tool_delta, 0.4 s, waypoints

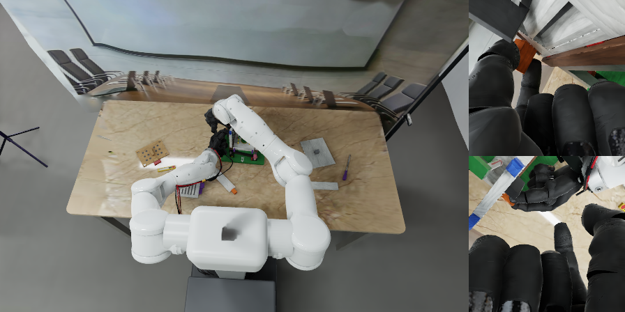R -99 1048 689, -33 85 -42, 14 -39 -91, 24, tips 8 -129 187, 11 -163 188, -3 -130 114, 11 -124 105, 25 -126 96. L -46 1179 777, 57 -51 65, 6 81 58, 15, tips -9 144 198, -11 156 184, -25 138 99, -4 131 97, 12 130 94. Camera 1308, -1 88 47, 100 1 0

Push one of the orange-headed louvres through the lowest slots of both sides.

R500500500500500500502t500500500i500500500l500500500 L502500501501500501485t499501500i500501500
